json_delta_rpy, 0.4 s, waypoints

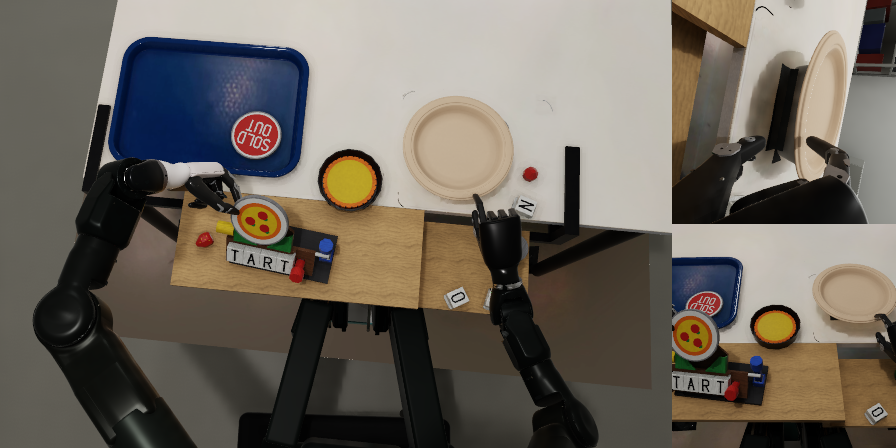R 548 -192 72, 79 31 -53, 50 19 85, 38, tips 0 95 184, 1 148 181, -8 100 123, -30 101 120, -51 110 120. L 472 260 167, -45 -78 -43, 77 -9 -64, 6, tips 12 115 181, 11 139 182, 14 106 127, 37 110 123, 59 116 121. Camera 226 54 1233, 22 2 -98, 9 -100 0

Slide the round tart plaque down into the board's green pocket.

{"right": {"position": {"x": 0.1, "y": -0.4, "z": 0.4}, "rotation": {"roll": -0.5, "pitch": -0.1, "yaw": 0.3}, "grip": 0.51, "thumb": {"thumb_x": 0.0, "thumb_y": 0.6, "thumb_z": -0.2}, "index": {"index_x": 0.0, "index_y": 0.4, "index_z": 0.0}, "ring": {"ring_x": 0.0, "ring_y": 0.0, "ring_z": -0.1}}, "left": {"position": {"x": 10.2, "y": -2.3, "z": -9.5}, "rotation": {"roll": 1.9, "pitch": 0.7, "yaw": -0.6}, "grip": 0.00, "thumb": {"thumb_x": 0.0, "thumb_y": -0.1, "thumb_z": 0.1}, "ring": {"ring_x": 0.0, "ring_y": 0.0, "ring_z": -0.1}}}
